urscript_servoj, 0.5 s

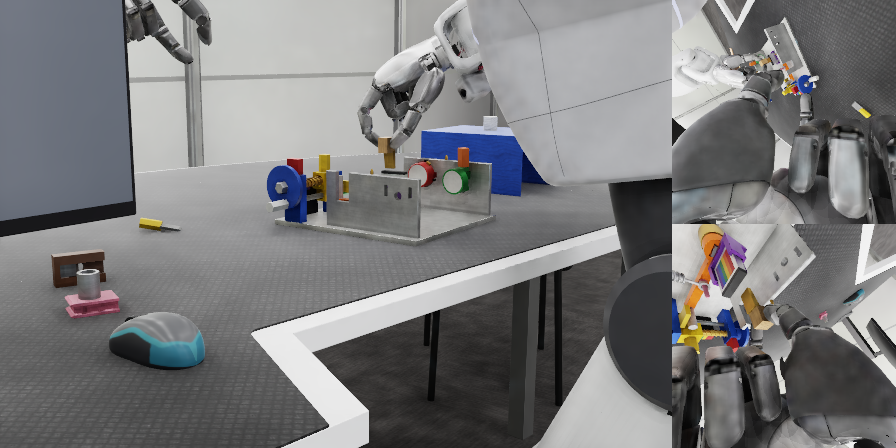R joints 126 -13 -60 119 -44 -42 -25, 353 14 132, -3 34 -94, -99 -11 -1, 14, tips -48 -86 193, -47 -107 193, -28 -79 94, -8 -80 88, 11 -86 81. L joints 156 -41 -97 90 -37 19 29, 413 305 264, -43 -50 -75, 87 0 -50, 31, tips -50 79 191, -49 119 192, -26 85 90, -5 87 85, 13 92 75. Camera -397 926 251, 67 -72 -20, -73 -68 0
servoj([2.1949, -0.2294, -1.0495, 2.0836, -0.7674, -0.7334, -0.4345]) # right
rq_move(219) # right
set_thumb([-0.048, -0.086, 0.193]) # right
set_index([-0.047, -0.107, 0.193]) # right
set_middle([-0.028, -0.079, 0.094]) # right
set_ring([-0.008, -0.080, 0.088]) # right
set_little([0.011, -0.086, 0.081]) # right
servoj([2.7265, -0.7192, -1.6959, 1.5743, -0.6488, 0.3256, 0.4978]) # left
rq_move(173) # left
set_thumb([-0.050, 0.079, 0.191]) # left
set_index([-0.049, 0.119, 0.192]) # left
set_middle([-0.026, 0.085, 0.090]) # left
set_ring([-0.005, 0.087, 0.085]) # left
set_little([0.013, 0.092, 0.075]) # left

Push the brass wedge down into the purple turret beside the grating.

servoj([2.1882, -0.1859, -1.0798, 2.0693, -0.7295, -0.7722, -0.4042]) # right
rq_move(255) # right
set_thumb([-0.048, -0.085, 0.193]) # right
rq_move(166) # left
set_thumb([-0.050, 0.080, 0.190]) # left
set_index([-0.048, 0.119, 0.191]) # left
